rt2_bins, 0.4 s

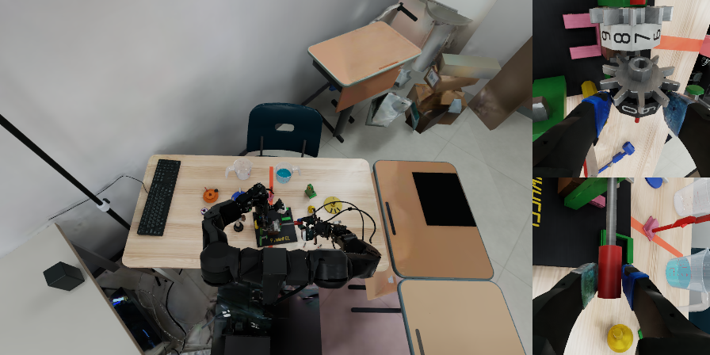R 279 -125 89, 40 75 -53, 70 13 71, 18. L 255 26 109, -31 -14 -94, -93 -13 33, 42. Camera -172 31 1268, 50 0 -87, 3 -100 2

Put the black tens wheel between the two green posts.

0 128 128 128 128 128 128 255 128 128 128 128 128 128 148
